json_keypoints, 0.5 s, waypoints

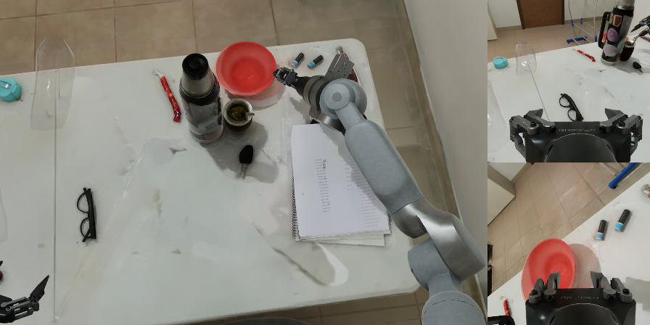R 749 -126 94, 63 28 -72, -29 -78 -56, 50. L 301 460 211, 75 -31 -58, -37 -93 2, 102. Camera 142 34 1182, 33 -3 -94, -9 -100 0
{"right": {"points": [673.3, -160.1, 180.8, 759.3, -98.9, 113.9, 739.0, -153.4, 74.6]}, "left": {"points": [210.7, 498.0, 280.1, 278.6, 403.7, 212.1, 323.7, 516.9, 209.5]}}

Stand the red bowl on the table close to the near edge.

{"right": {"points": [712.8, -136.8, 133.8, 799.0, -75.7, 67.0, 778.7, -130.4, 27.8]}}
